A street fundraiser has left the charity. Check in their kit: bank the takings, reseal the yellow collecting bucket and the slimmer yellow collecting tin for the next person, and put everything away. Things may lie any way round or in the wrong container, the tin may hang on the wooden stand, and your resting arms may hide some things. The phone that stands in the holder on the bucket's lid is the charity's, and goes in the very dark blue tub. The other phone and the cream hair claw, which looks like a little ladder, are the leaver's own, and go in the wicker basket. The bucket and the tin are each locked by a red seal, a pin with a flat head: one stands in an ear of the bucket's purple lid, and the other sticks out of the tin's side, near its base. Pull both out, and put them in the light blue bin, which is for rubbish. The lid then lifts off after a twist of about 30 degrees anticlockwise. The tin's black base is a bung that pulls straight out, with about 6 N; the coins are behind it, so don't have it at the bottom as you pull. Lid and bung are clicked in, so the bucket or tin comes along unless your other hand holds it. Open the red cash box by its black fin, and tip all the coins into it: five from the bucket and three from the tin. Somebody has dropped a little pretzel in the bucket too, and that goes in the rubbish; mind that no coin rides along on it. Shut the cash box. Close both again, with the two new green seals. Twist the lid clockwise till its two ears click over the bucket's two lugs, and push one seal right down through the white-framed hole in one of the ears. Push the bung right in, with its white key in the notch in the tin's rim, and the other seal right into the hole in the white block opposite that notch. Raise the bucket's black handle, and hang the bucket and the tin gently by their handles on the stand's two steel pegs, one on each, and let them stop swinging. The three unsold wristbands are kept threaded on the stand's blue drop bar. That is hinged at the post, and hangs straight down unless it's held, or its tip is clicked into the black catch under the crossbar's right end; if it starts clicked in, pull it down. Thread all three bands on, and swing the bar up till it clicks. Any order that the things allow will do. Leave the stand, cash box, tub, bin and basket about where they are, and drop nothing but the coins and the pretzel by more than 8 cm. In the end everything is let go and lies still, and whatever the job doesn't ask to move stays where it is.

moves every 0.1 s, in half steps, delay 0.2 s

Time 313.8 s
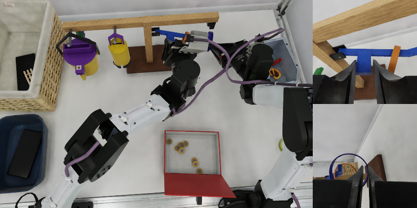C571 R544676366459525588531594487005 L510657361489495599593534512025

R446488502502512500496
R440484499502508500496
R460494503502510498496
R481506507500512498496
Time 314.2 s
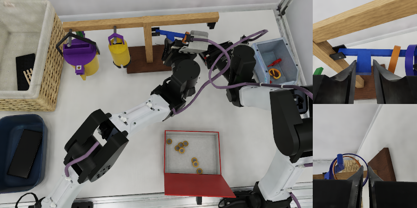C571 R532676364459525588531594487005 L510657361489495599593534512025

R501512508500512498516
R505512506498510498516
R508512505498508498514
R510504505500508498500
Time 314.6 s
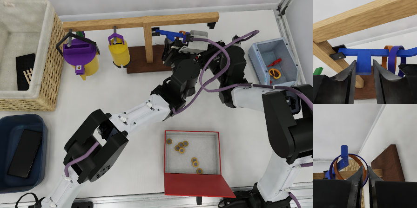C571 R527676364460525589530595487012 L510657361489495599593533512025

R510500505500506498500
R510500505500506498500
R508500505
R516496481
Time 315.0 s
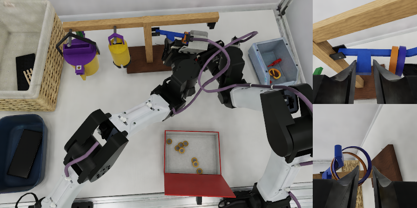C571 R527677365462525589531594486019 L510657361489495599594533512025

R521492458
R532488430
R541472415502500496500
R542452425508500499500
